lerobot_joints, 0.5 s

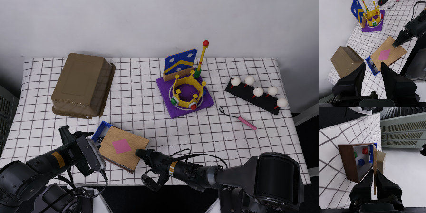R joints 72 97 -24 10 -48 -95, 148 62 117, 42 83 -38, 17 34 93, 5. L joints -34 35 -42 -1 58 32, 157 188 253, 55 -36 -76, -81 -47 -36, 38. Camera 0 3 850, 41 -2 -91, -1 -100 1
{"right_j1.pos": 72.1, "right_j2.pos": 97.3, "right_j3.pos": -23.6, "right_j4.pos": 9.8, "right_j5.pos": -48.3, "right_j6.pos": -94.7, "right_grip.pos": 5, "left_j1.pos": -34.3, "left_j2.pos": 35.5, "left_j3.pos": -41.9, "left_j4.pos": -0.7, "left_j5.pos": 58.2, "left_j6.pos": 31.8, "left_grip.pos": 38}

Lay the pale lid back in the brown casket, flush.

{"right_j1.pos": 71.2, "right_j2.pos": 104.6, "right_j3.pos": -27.9, "right_j4.pos": 8.8, "right_j5.pos": -52.7, "right_j6.pos": -93.6, "right_grip.pos": 0, "left_j1.pos": -34.3, "left_j2.pos": 35.5, "left_j3.pos": -41.9, "left_j4.pos": -0.7, "left_j5.pos": 58.2, "left_j6.pos": 31.8, "left_grip.pos": 38}
